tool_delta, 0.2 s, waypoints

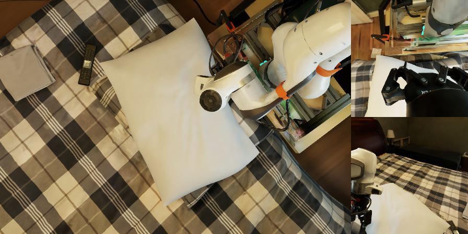R 210 1340 248, 31 88 37, 58 13 -80, 87. Camera 1593, 1 100 8, 100 -1 0

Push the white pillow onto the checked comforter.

R501497533501504504500
